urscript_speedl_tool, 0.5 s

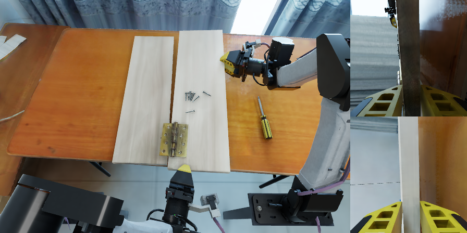R 171 544 507, -88 20 42, 21 98 -1, 19. L 27 555 123, 24 12 96, 3 99 -14, 19. Camera 620, 0 89 46, 100 0 0

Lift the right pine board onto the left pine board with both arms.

speedl(in_tool([-0.040, -0.025, 0.118, -0.01, -0.05, -0.03]), a=5) # right
rq_move(215) # right
speedl(in_tool([-0.115, 0.003, -0.018, 0.00, -0.04, 0.00]), a=5) # left
rq_move(255) # left
